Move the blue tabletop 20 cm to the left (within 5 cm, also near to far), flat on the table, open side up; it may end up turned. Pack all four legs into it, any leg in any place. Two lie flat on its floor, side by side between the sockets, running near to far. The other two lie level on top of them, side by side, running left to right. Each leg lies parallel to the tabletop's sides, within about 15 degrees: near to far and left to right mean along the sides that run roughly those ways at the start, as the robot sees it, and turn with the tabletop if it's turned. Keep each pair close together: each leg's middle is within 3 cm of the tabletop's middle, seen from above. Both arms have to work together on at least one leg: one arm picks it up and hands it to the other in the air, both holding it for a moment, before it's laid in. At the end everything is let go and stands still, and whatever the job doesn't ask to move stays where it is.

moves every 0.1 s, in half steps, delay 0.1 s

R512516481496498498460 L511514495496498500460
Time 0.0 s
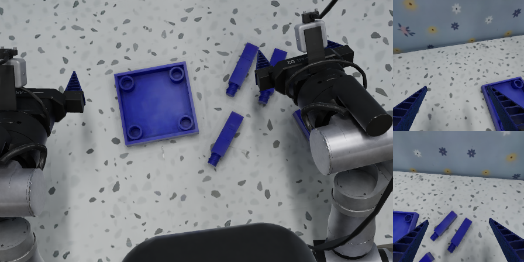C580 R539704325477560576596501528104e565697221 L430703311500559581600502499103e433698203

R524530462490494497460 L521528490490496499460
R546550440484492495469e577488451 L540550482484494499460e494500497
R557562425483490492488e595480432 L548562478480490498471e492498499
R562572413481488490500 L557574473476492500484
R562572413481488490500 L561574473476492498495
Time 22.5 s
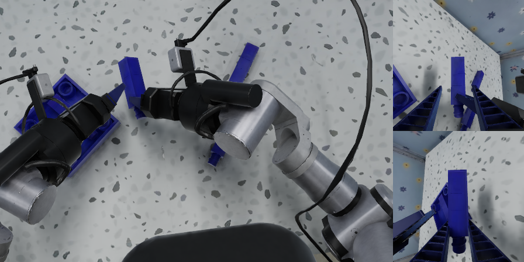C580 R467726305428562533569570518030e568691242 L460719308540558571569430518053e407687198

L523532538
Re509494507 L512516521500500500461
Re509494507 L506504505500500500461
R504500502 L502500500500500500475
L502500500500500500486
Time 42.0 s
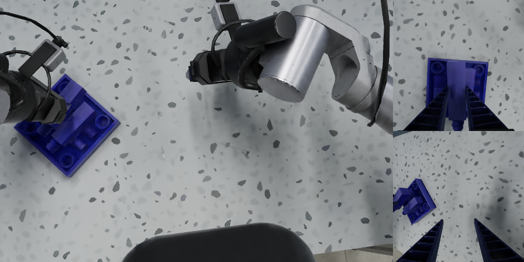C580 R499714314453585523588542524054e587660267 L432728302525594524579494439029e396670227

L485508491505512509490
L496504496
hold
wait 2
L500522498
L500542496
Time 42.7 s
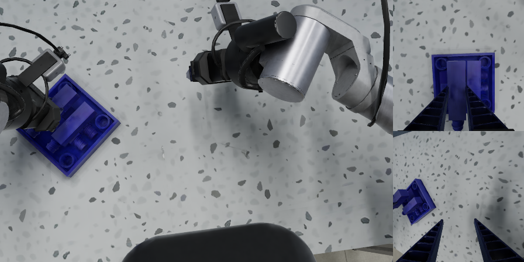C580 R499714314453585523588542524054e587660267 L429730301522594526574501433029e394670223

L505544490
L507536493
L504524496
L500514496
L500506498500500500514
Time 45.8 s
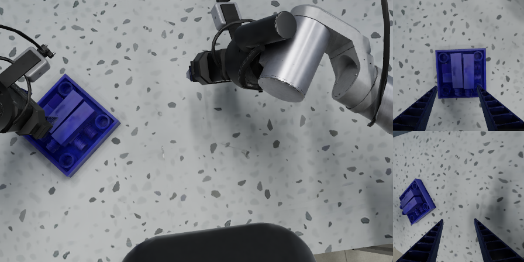C580 R499714314453585523588542524054e587660267 L427715297523594525574500432069e390663222

done
